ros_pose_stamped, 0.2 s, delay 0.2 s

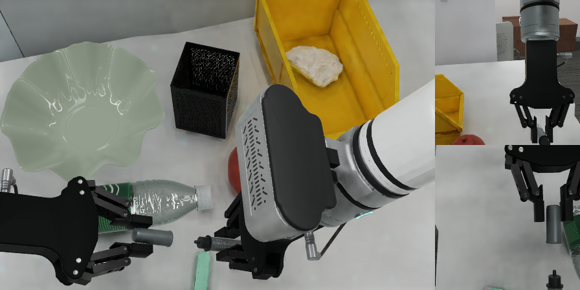R 320 -10 151, 8 52 -85, 99 -14 0, 13. L 332 71 194, -13 -86 -50, -99 15 0, 14. Camera 165 35 666, 46 -10 -88, -22 -98 0
right_pose: {position: {x: 0.3197, y: -0.0105, z: 0.1513}, orientation: {x: -0.727, y: -0.631, z: -0.207, w: 0.176}}
right_gripper: {position: 0.0133}
left_pose: {position: {x: 0.3324, y: 0.0709, z: 0.1937}, orientation: {x: 0.565, y: -0.655, z: 0.327, w: 0.381}}
left_gripper: {position: 0.0144}

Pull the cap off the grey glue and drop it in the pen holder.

right_pose: {position: {x: 0.3199, y: -0.0079, z: 0.1530}, orientation: {x: -0.727, y: -0.630, z: -0.209, w: 0.178}}
right_gripper: {position: 0.0000}
left_pose: {position: {x: 0.3324, y: 0.0743, z: 0.1972}, orientation: {x: 0.564, y: -0.655, z: 0.328, w: 0.382}}
left_gripper: {position: 0.0000}
